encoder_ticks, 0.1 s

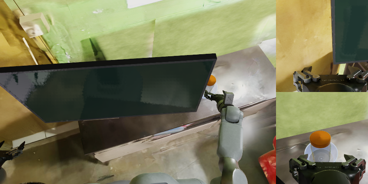R joints -80 31 45 59 52 -20 -18, 450 -792 142, 75 -26 -61, -32 -95 0, 102. L joints 116 -42 -60 -127 -51 33 4, 416 326 242, 77 -24 -59, -29 -96 1, 102. Camera 4 -190 1286, 43 -12 -89, -27 -96 0
1142,2400,2555,2721,2634,1821,1842,102,3372,1574,1370,602,1464,2428,2093,102

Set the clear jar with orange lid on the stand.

1256,2419,2473,2663,2603,1825,1843,102,3372,1574,1370,602,1464,2428,2093,102
